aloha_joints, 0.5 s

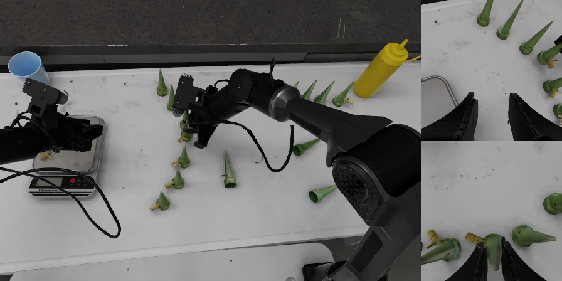R joints 27 111 -72 34 40 -71, 352 -29 84, 15 47 -87, 97 -24 3, 13. L joints 3 85 -38 -73 41 83, 328 177 131, 49 -58 -66, -55 -79 29, 28. Camera 2 5 718, 44 -11 -89, -8 -99 9
[0.053, 1.476, -0.660, -1.275, 0.717, 1.440, 0.28, 0.464, 1.937, -1.261, 0.586, 0.701, -1.243, 0.13]

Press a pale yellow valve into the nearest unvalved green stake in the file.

[0.053, 1.476, -0.660, -1.276, 0.715, 1.441, 0.29, 0.456, 1.994, -1.247, 0.603, 0.675, -1.273, 0.00]
